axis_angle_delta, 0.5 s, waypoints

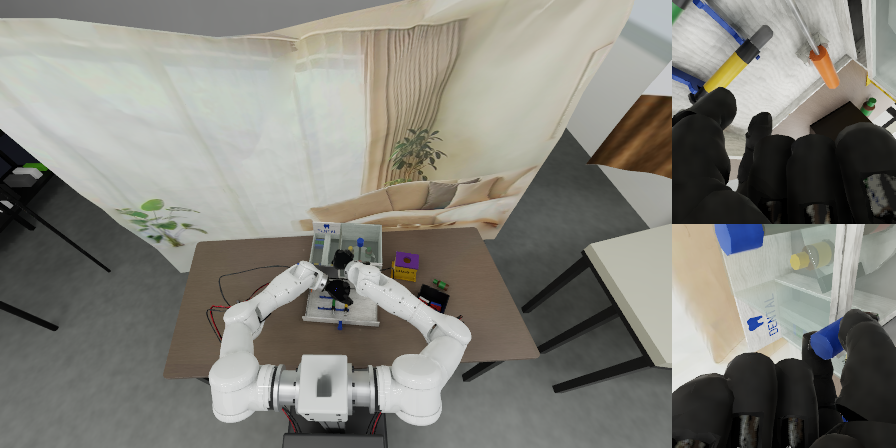R 526 -54 220, 29 -11 -95, -80 -57 -18, 16, tips -18 -139 194, 0 -156 179, -18 -126 102, 0 -129 94, 5 -127 81. L 419 -48 81, -5 -11 -99, -8 -99 11, 22, tips -19 145 189, -8 165 185, -16 121 101, -5 122 92, 9 124 83. Camera -127 -53 1317, 62 3 -78, 1 -100 -3

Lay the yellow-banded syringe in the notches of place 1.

right gripper: 0.0; thumb: 0.0 0.0 0.0; index: 0.0 0.0 0.0; middle: 0.0 0.0 0.0
left position: 0.1 -0.4 -0.6; rotation: 0.91 0.00 -0.42 0.3; gripper: 2.4; thumb: 0.1 0.1 0.0; index: 0.0 -0.1 -0.1; ring: 0.0 0.0 0.0
